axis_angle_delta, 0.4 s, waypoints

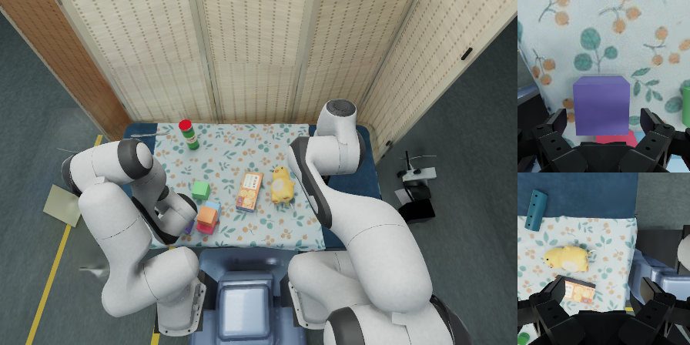R 329 -256 505, -1 -3 -100, -100 -1 1, 85. L 313 306 93, 1 1 -100, 95 -32 1, 85. Camera -92 -26 1340, 45 -3 -89, -4 -100 1

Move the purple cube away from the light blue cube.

left position: -0.1 -0.1 -1.2; rotation: -0.67 0.57 0.47 0.6; gripper: 8.5
